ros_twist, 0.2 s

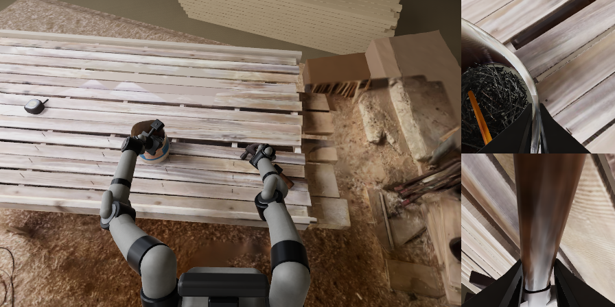R 626 -165 162, 52 -6 -85, -65 62 -44, 28. L 636 298 247, 46 -37 -81, -62 -78 0, 6. Camera -81 0 1303, 54 -2 -84, 0 -100 2

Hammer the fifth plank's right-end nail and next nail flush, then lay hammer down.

right_twist: {linear: {x: 0.000, y: 0.002, z: 0.001}, angular: {x: 0.00, y: 0.00, z: 0.00}}
right_gripper: {position: 0.000}
left_twist: {linear: {x: 0.000, y: 0.000, z: 0.000}, angular: {x: 0.00, y: 0.00, z: 0.00}}
left_gripper: {position: 0.000}
